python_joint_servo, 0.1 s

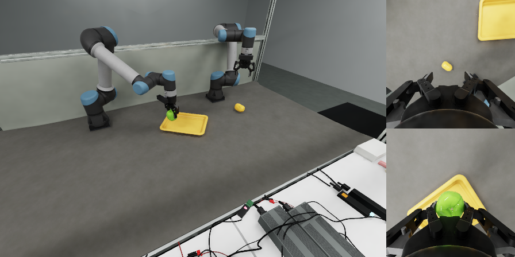R joints -135 -71 104 -122 -90 117, 310 -29 135, -1 0 -100, -96 -29 1, 62. L joints -203 -118 116 -88 -89 18, 325 533 337, 1 2 -100, -66 -75 -2, 85. Camera 1279 -327 760, -72 34 -60, 43 90 0
right.servo_j([-2.364, -1.241, 1.810, -2.136, -1.565, 2.049])
right.gripper.move(0.062)
left.servo_j([-3.546, -2.055, 2.024, -1.544, -1.556, 0.309])
left.gripper.move(0.085)

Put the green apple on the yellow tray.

right.servo_j([-2.264, -1.173, 1.764, -2.161, -1.571, 2.149])
right.gripper.move(0.023)
